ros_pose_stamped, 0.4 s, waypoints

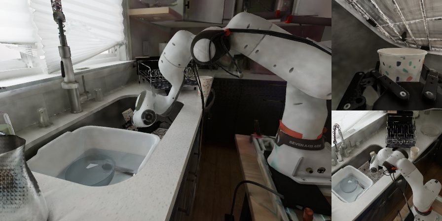R 758 -264 -152, 59 -68 -43, 60 73 -32, 79. Camera 296 625 305, 25 -90 -37, -96 -26 0
pose: {position: {x: 0.7582, y: -0.2636, z: -0.1520}, orientation: {x: 0.203, y: 0.820, z: -0.306, w: 0.438}}
gripper: {position: 0.0791}

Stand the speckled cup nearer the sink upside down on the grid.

pose: {position: {x: 0.7382, y: -0.2668, z: -0.1603}, orientation: {x: 0.349, y: 0.777, z: -0.258, w: 0.456}}
gripper: {position: 0.0787}
